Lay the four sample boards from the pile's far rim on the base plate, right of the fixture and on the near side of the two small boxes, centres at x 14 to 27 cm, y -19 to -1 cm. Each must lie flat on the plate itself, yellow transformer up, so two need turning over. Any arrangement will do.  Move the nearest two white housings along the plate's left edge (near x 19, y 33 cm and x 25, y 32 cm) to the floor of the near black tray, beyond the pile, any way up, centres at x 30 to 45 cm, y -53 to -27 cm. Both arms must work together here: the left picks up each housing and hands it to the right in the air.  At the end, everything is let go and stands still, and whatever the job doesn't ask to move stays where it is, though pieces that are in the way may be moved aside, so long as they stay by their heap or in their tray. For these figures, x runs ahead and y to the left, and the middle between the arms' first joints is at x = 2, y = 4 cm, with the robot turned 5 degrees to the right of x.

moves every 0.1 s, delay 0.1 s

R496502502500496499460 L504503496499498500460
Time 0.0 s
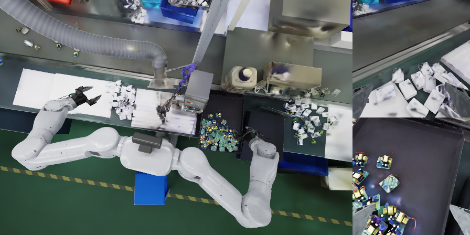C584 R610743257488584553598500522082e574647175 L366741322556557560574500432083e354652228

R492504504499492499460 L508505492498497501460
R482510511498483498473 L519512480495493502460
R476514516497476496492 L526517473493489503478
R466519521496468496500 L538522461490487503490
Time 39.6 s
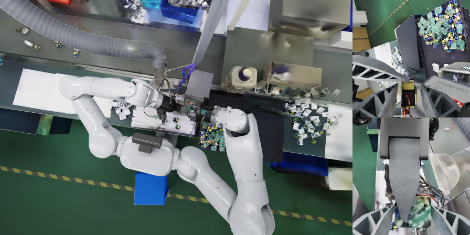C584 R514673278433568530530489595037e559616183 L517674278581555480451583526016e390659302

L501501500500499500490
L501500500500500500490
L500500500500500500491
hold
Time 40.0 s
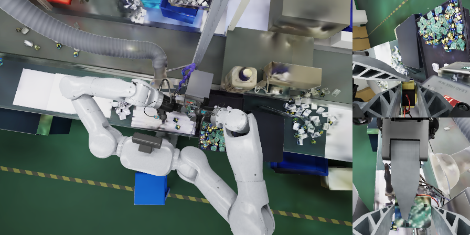C584 R514673278433568530530489595037e559616183 L517675278581555480450583526016e390659302

R500499500500500501514
R500499500500500501514
R503498498500500501510
R507496497
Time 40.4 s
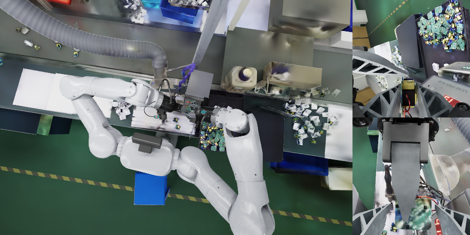C584 R514673278432567530530489595049e559617183 L517675278581555480450583525016e390659302

R513492496501500503500 L500500499507505498490
R518490495502500505500 L500500499513509497490
R516492496502500504500 L500501499526517494490
R511494498 L500500500537525491490
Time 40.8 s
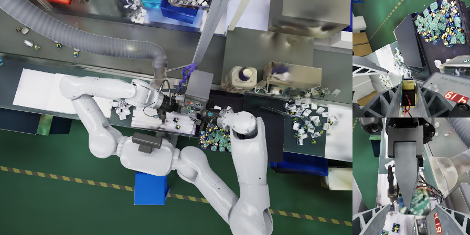C584 R519670276429563530530489595050e560619181 L517674278582555481458579544016e390660302

R505497499 L498501499541529490490
R502499500 L499500500543529489490
L499500499543529490490
L499500497543530490490
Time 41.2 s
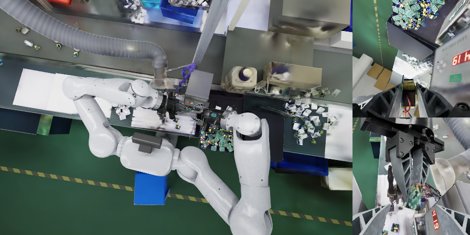C584 R520668276428563530530489595050e560620180 L517675278582554481503529596016e390664302

L500500498545531489490
L499501500551534488490e491484495
L497504501559538488490e486467492
L493509503567542489490e485462491
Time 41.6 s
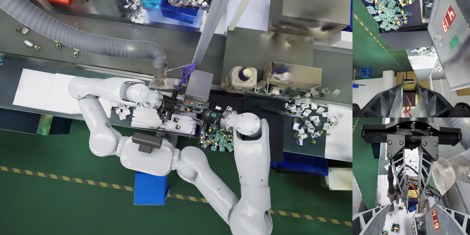C584 R520668276428563530530489595050e560620180 L519672277584550479531487594016e391667303

L491512503571544490490e487466491
L490515504573544490490e490472492
L491514506569540491490e493479494
L493511506560535491490e496484495
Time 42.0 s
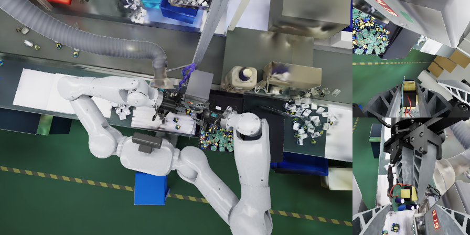C584 R521668276428563530530489595050e560620180 L518673276582553479556419519016e388658301

L496504504537523493490
L499500503518512496490
L501499503508505498490
L501499502
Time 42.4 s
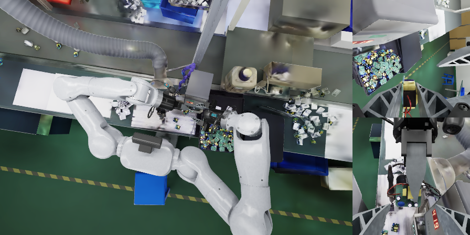C584 R521668276428563530530489595050e560620180 L517675277581555480550417475016e387655300

hold
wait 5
R496505501
R492509501
R486514502
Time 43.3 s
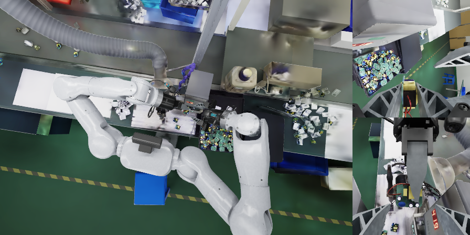C584 R519670276429563531531489594050e560620180 L517675278581554480549417474016e387654300

R482517503
R483514502
R487511502
R493506502500499501468
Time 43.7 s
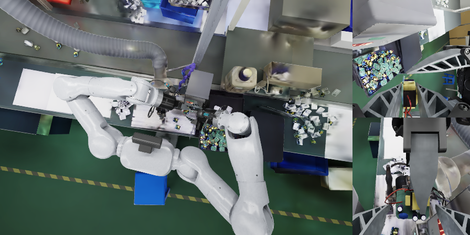C584 R514675278429563531531489594050e561619182 L517675278581554480549417474016e387654300

R496502500500499501468
R498500500500500501481
R498500500500500500482
R498500500500500500482
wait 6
L500499500500500500524
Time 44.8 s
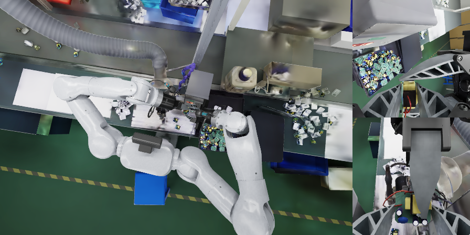C584 R513676278428563531531489595037e562619183 L517675278581555480549417474016e387654300

L500499500500500500524
L496497501500500500517
L491494502
R506501499 L483488505
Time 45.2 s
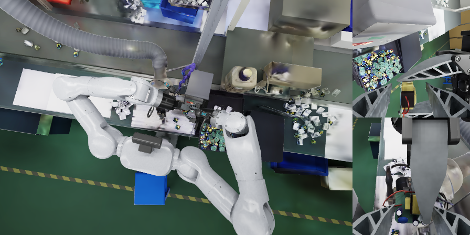C584 R513676278428562530530489595037e562619183 L516674278581555479549417474039e386654299

R512502497 L477485506e477493482
R526504493 L481487506e480493484
R536506490 L486492505
R546515487499502499490 L492497502
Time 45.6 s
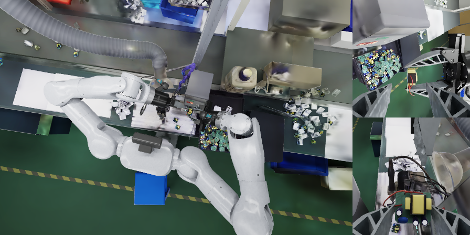C584 R520678275428563530529489595037e562620181 L509669280581554479549417474040e380652294

R552524484499503498490 L497499501
R545537484497503496490
R536547485496503494490
R522556487495503494490
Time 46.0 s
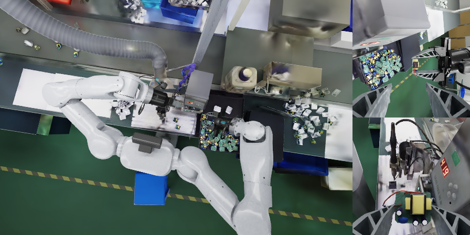C584 R540693268434569530531489594037e563622180 L508668280581554480549417474040e379652293

R512561488494503494490
R502563488493502495490
R499564489493503494490e521513515
R498564489493503494490e524518516
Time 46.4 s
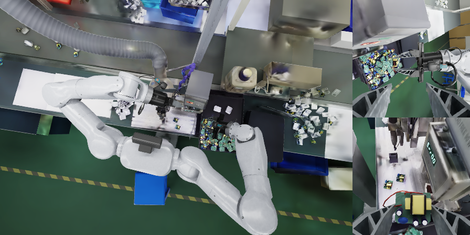C584 R545716265442577528534492594037e567624185 L508668280581555480549417474040e379652293

R497562490493502495490
R497564489493502495490
R496564489493502495490
R489559490493502496490
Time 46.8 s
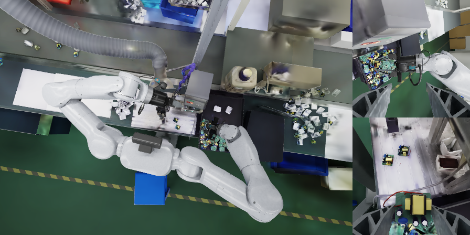C584 R546745261454586522538497593037e578635193 L507668280581555480549417474040e379652293

R483554493495503496490
R468540499497504499490
R454527503498504502490
R446521513497503499490
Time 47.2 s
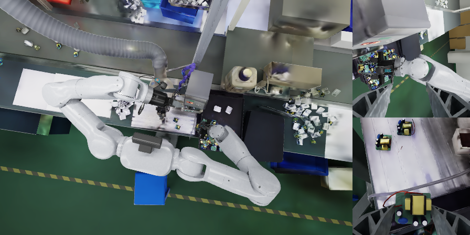C584 R536763261460589520543499590037e585653199 L507668280581555480549417474040e379652293

R442521521496502495490 Le498495497
R446519527497500494490 Le498495497
R453520526496499494490
R468519520
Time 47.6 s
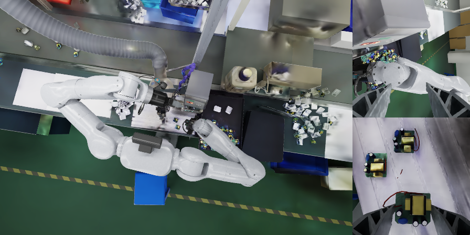C584 R521773268474596513545500589037e587679205 L507668280581555480549417474040e378651293

R477518511
R493516502
R497512500e499504506
R499507499e500500505
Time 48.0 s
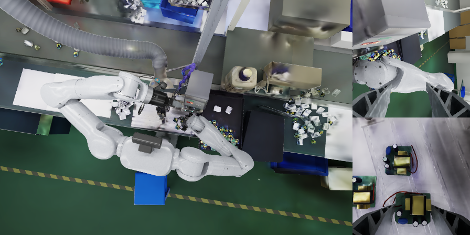C584 R515778271472595514545501589037e585691209 L507668280581555480549417474040e378651293

R501502501
hold
hold
hold
